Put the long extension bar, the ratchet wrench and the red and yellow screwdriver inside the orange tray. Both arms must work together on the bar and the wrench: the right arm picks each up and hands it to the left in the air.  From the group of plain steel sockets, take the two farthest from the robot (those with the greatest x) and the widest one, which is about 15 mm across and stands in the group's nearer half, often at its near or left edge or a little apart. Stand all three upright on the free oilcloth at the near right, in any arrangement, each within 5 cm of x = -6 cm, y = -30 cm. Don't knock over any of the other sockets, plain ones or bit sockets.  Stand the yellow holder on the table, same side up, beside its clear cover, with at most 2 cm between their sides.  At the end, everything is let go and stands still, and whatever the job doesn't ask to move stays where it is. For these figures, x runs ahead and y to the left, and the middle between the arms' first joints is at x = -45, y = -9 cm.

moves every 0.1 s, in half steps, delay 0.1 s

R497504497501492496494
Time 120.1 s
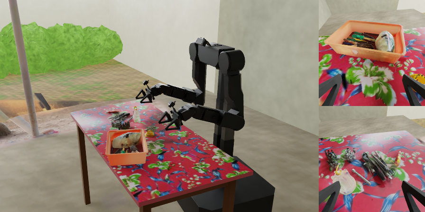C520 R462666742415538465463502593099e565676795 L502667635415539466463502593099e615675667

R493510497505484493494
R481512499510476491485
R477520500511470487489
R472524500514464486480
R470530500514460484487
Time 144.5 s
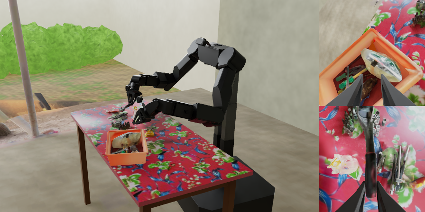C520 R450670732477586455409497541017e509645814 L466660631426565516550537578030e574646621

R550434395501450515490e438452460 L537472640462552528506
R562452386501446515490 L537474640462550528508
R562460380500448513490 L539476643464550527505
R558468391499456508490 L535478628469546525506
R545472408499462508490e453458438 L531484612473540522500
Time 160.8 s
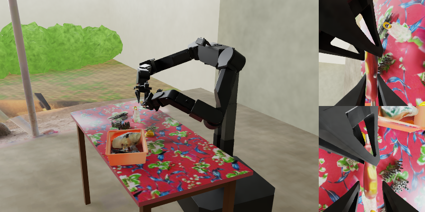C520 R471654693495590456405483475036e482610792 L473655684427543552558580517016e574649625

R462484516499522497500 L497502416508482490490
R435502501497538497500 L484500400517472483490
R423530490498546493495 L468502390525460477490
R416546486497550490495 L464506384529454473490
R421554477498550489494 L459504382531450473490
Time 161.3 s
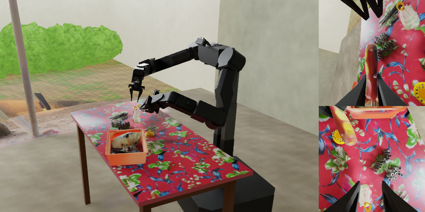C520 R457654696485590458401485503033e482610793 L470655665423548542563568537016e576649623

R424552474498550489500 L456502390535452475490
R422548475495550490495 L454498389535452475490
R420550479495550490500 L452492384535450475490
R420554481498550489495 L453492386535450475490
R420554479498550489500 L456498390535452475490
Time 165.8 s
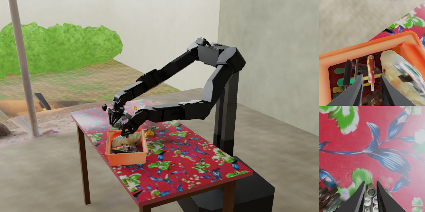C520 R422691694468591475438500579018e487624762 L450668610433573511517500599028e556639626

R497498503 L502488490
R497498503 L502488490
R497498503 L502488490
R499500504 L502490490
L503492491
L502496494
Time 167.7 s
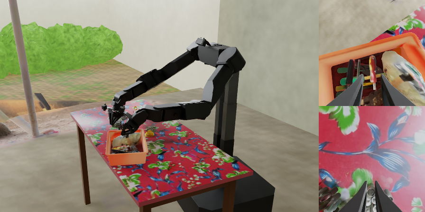C520 R422690694468591475438500578012e487624762 L451666609432572511516500599028e557639625

R481448487
R486436493
R490428498
R519452541
R542480586
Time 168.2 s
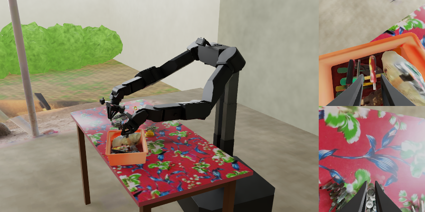C520 R420678694467591476438498578012e485621766 L451666609432572511516500599028e557639625

R569510618
R584524617499494497490
R591502594496490500490e550548636
R592490586493490502490e556538625
R602490581493494502490
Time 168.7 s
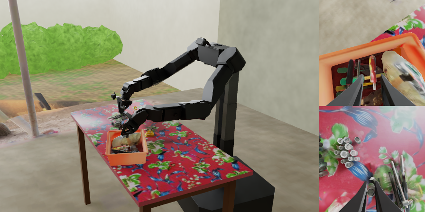C520 R435681722468592476438498578012e492630799 L451666609432572511516500599028e557639625

R611496586
R626492558498492499490
R634488535496492500490
R634488497496492500490
R632490477496492499490
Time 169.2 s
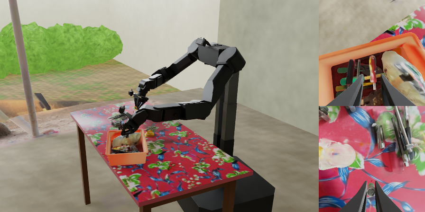C520 R462681740468592476438499579012e505634822 L451666609432572511516500599028e557639625

R593516469494490498490
R561548474496490499490
R530558488
R518548487
R507530488
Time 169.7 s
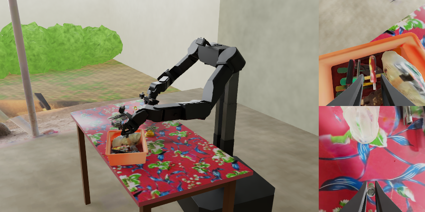C520 R477687738468591474436499576012e511639824 L451666609432572511516500599028e557639625

R508528490
R511520487
R511514487
R509508486
R509508486
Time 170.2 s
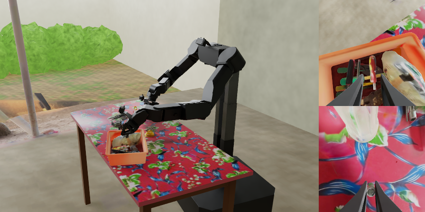C520 R476690738468591475436499577012e511641823 L451666609432572511516500599028e557639625

R509506486
R509506486
R510506491
R506504496
hold
hold
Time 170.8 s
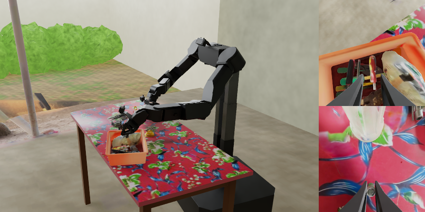C520 R478691736469591474435500576012e511641822 L451666609432572511516500599028e557639625

hold
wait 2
R500500500498500499514
R500500500500500500512
R499500502500500500511
hold
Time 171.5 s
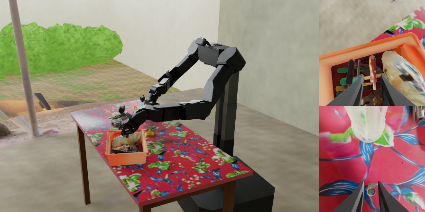C520 R478691736469591473435500576023e511641822 L451666609432572511516500599028e557639625

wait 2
R497480503
R497460503
R468452505
R439448509
R392452521500506506495
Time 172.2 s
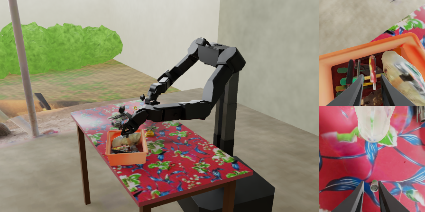C520 R476685734472592471432503574023e508639821 L451666609432572511516500599028e557639625

R363462530504510506495
R351472500504510506500
R356482470503510503500
R373490429498506499500
R384492412
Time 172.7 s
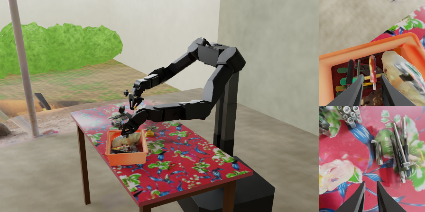C520 R449680732469591474435499576018e499632813 L451666609432572511516500599028e557639625

R390490412500506500500
R395488410502508501500
R408490404502506501500
R414488406503506499500e467458360
R431502434503506499500e479464383
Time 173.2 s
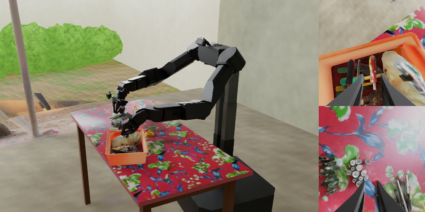C520 R424677705468591473435500576018e487627783 L451666609432572511516500599028e557639625

R447518454501508498500
R472538496503508499500
R492552521505508498500
R505544521
R510542519
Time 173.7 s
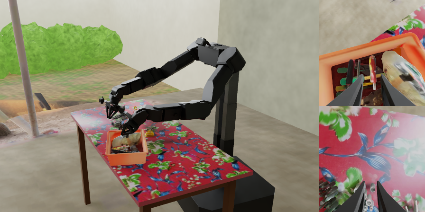C520 R418683699468591474438500578018e485623767 L451666609432572511516500599028e557639625

R503522514
R497506509
R493496508
R493496508
R493496508
R493496508
R494496504
R496496505
R496498505
R496498505
R497500507
R498500506
R498500506
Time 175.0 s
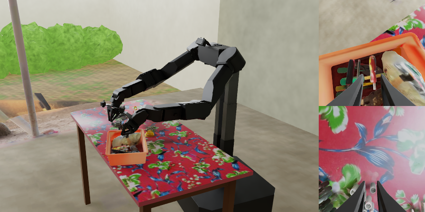C520 R419687700468591475438500579018e487626768 L451666609432572511516500599028e557639625

hold
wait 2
R502504501
R503510503
R503514503
R504518506
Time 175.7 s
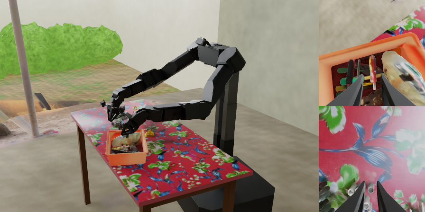C520 R419687701468591475438500579018e486626768 L451666609432572511516500599028e557639625

R508522507
R508522507
R506516507
R503510503
R501506503
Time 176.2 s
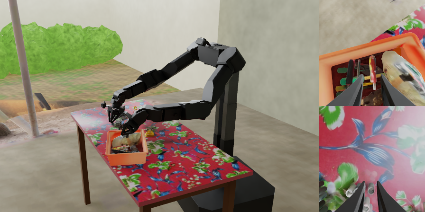C520 R420690701468591475438500579018e487627769 L451666609432572511516500599028e557639625

R501506503
R501506503
R501506503
R501506503
R502504501
R502502501
R503502499
hold
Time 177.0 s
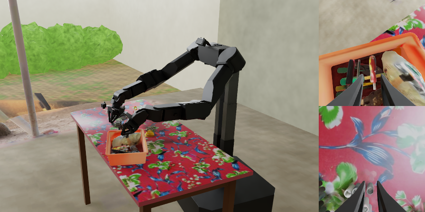C520 R420690701468591475438500579018e487627769 L451666609432572511516500599028e557639625

hold
hold
hold
R501498498499498502481
R501498498499498502481
R500500500500500500490
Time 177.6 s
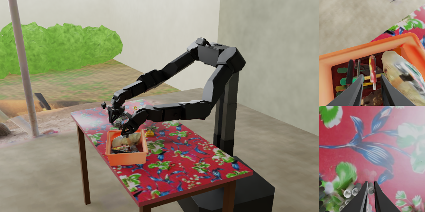C520 R420691702468591475438500579010e487627769 L451666609432572511516500599028e557639625

R500500500500500500490
R500500500500500500490
R496490499
R493480495
R488466491
R485456488
R480430486
R478412483
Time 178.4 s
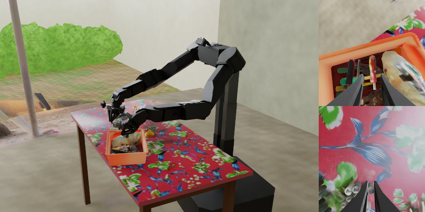C520 R419687702469592477438499579010e487626770 L451666609432572511516500599028e557639625

R511434521494500504490
R545466562495502502490
R578500595
R588510597
R593488575494496504490e553548620
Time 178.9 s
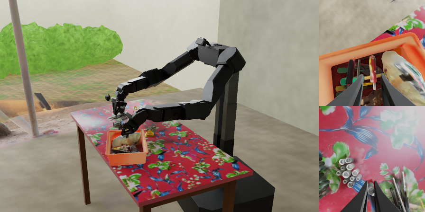C520 R428682716469593479440498580010e489630788 L451666609432572511516500599028e557639625

R594480569492498504490e557538609
R600480565490498503490
R602484575
R608482564497498503490
R615480552
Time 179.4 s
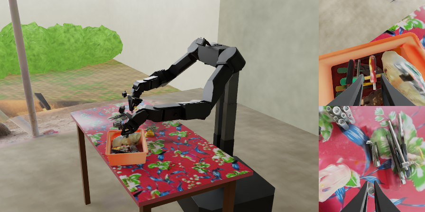C520 R454683739468592479442499581010e504638816 L451666609432572511516500599028e557639625

R614484527495498502490
R606488518
R568512502
R535538498
R506542502
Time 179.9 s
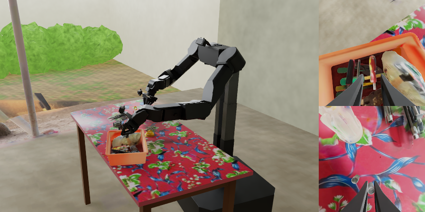C520 R474683744467591476441500581010e514640827 L451666609432572511516500599028e557639625

R502538501
R497526497
R496520492
R502514490
R502508488
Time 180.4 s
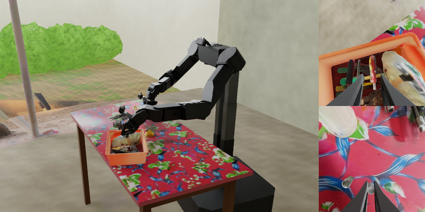C520 R474690746466591477442499581010e517642828 L451666609432572511516500599028e557639625

R501504485
R501502485
R501502485
R503502486
R502502488
R500500496
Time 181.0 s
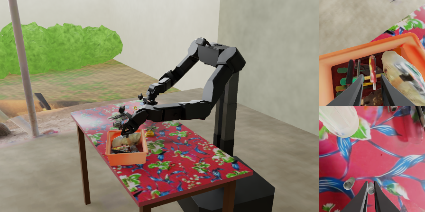C520 R474691745467591477442500581010e517642827 L451666609432572511516500599028e557639625

hold
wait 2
R498500499500500500514
R498500499500500500512
R498500499500500500511
hold
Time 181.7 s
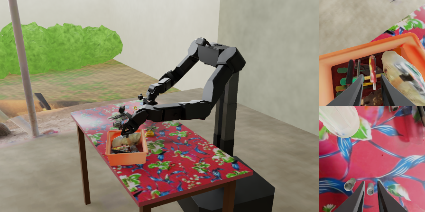C520 R474691744467591477442500581020e516643827 L451666609432572511516500599028e557639625

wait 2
R498478499 L510498519500502500506
R498458499 L520496537499504502506
R470446484497494503500 L534492570500510506512
R442446472493486506500 L544496593502514505509
R404448464495482507500 L546486617502518507516
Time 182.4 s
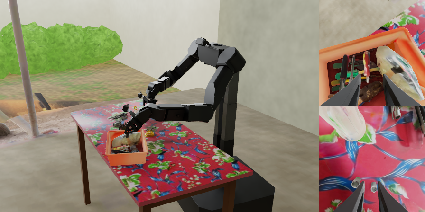C520 R473686741469592474438501578021e513641825 L457666615433573513519500598038e562646628

R380454462495480507500 L547476624501518509512
R374458438493480508500 L552474624502518511517
R378468427493478506500 L556478624502518511512
R396486406495476502500 L558496620503520510515
R406496399497478503500 L556510619503520510510
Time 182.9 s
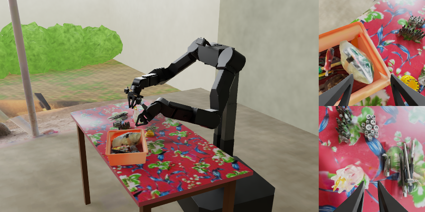C520 R448674725471587461421501561021e499633813 L470665641433571523533500594062e574660639

R427512392497478501500 L550542606502520507510
R434516392497480501500 L545566602502522507506e559528526
R444526421499486502500 L534578575502518501500e548518516
R453534448502490501500 L530576552499514497500
R474554495 L517554523498506499500
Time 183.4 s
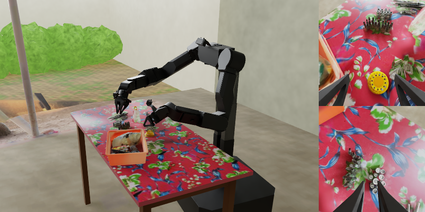C520 R432675696478584450409500540021e488628787 L481677663433565536547501588073e586668647

R490566522505504498500e508520490 L513544518499506497500
R500556530e512524507 L508532512
R509554522 L506520507
R501526513 L505512504
R500508506 L505512504
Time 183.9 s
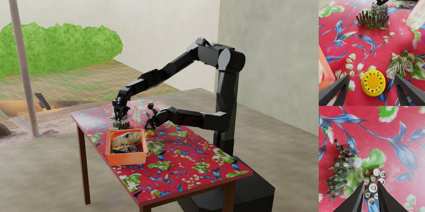C520 R432687700478585452409500541021e488629783 L482681665434565537549501587073e588669647

L503510503
L505512504
L503510503
L504508501
hold
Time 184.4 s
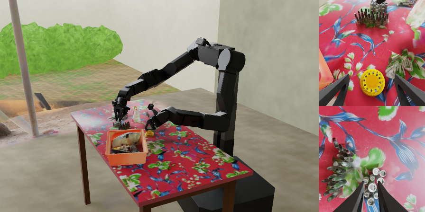C520 R432687700478585452409500541021e488629783 L482682666434566537550501587073e588669647

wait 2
R499500504
R499500504
R499502504
hold
R501506503 L500516500
R503510503 L502534501
R504514506 L504546501
R504516508 L504546500
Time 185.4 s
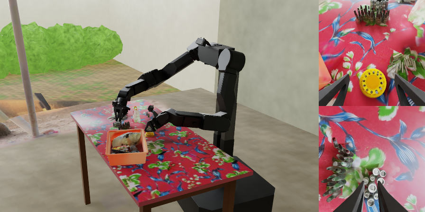C520 R432688700478585452409500541021e488630783 L482686666434565537550502587073e589669648

R500510506 L502536501
R500506506 L502530501
R500506506 L502518501
R498504506 L500506500
R500506506
